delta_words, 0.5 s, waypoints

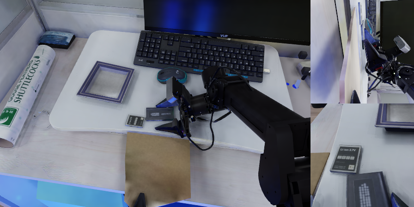R 13 547 368, -91 40 -2, 3 11 99, 79. L -30 547 143, 17 10 98, 2 -99 10, 4. Camera 559, 0 80 60, 100 0 0

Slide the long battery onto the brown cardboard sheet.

R right 1 down 3 near 38 tipnear 1 tipright 2 open 1 L right 0 close 4
